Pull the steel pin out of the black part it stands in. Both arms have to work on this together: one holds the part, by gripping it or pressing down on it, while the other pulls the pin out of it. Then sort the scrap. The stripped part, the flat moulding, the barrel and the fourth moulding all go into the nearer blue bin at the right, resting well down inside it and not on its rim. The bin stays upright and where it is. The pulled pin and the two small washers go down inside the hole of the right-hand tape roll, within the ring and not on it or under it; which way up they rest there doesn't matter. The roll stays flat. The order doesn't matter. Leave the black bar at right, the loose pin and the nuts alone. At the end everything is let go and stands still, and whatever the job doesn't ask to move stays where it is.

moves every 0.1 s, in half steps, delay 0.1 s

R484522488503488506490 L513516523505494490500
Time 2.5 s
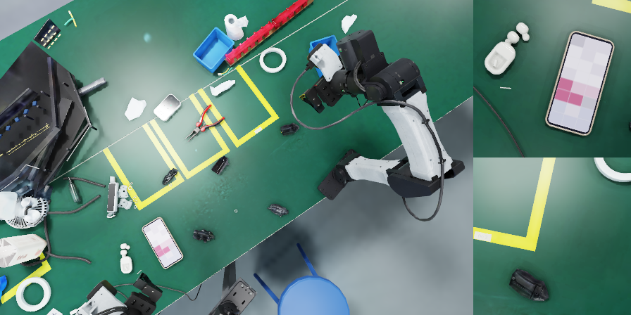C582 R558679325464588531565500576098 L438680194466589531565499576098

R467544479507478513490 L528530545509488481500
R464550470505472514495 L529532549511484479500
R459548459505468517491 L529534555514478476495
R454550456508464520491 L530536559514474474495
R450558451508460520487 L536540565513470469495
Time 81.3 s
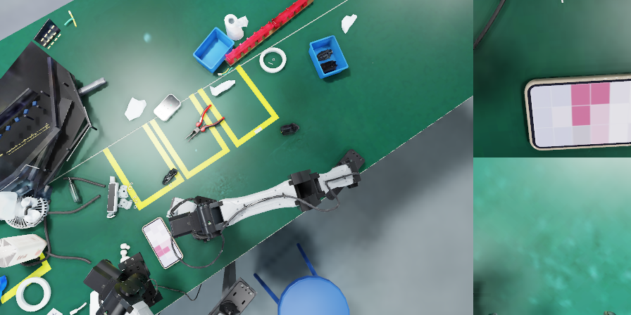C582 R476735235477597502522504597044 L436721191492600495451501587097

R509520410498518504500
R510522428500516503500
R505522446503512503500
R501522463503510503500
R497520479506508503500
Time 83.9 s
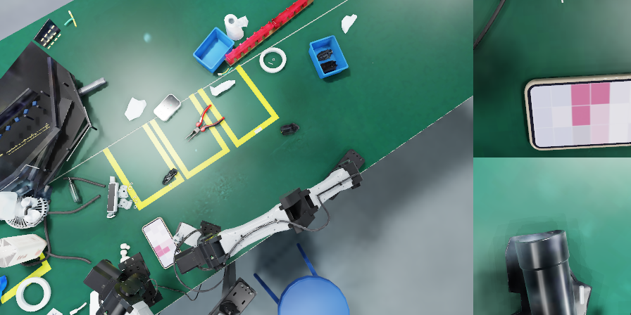C582 R477749216478597505533503594066 L436721191492600495451501587097

R497526506502502496500
R498520507
R498524507
R498520507
R497518506501500499500
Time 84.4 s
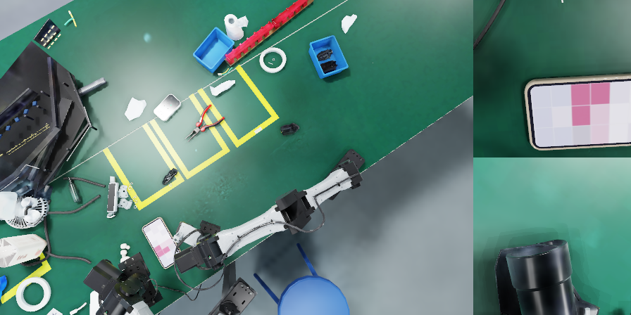C582 R477753216480598506534501594066 L436721191492600495451501587097

R497518506
R497518506
R496510504
R494502505
R496500504
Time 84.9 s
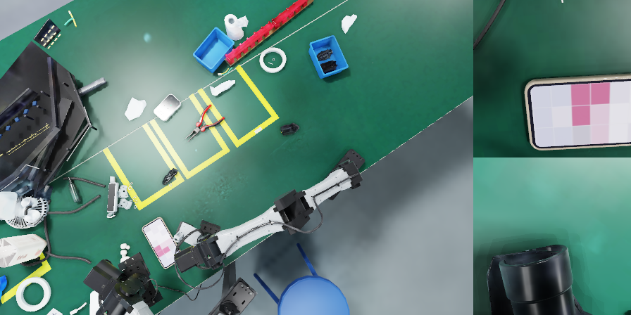C582 R477755216481598506534501594066 L436721191492600495451501587097

R496502504
R496500504
R496502504
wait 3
R500502500500500500460
R500500500500500500460
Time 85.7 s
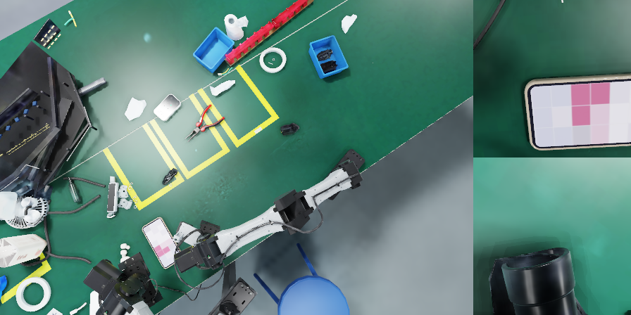C582 R477755216480598506534501594056 L436721191492600495451501587097

R503500500500500497460
R503500500499500499468
R503500500499500499468
R503500500500500497468
hold
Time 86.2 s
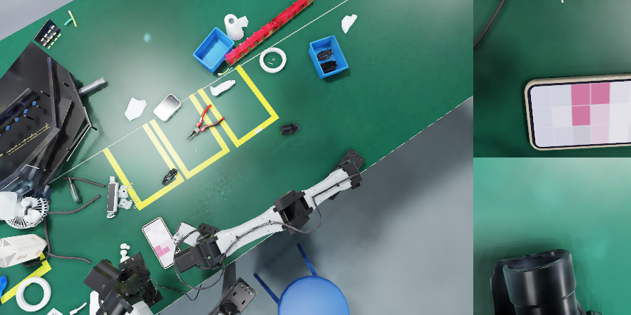C582 R476755216480598506534501594033 L436721191492600495451501587097

hold
hold
hold
R501464499497500506490
R501426499494500511490
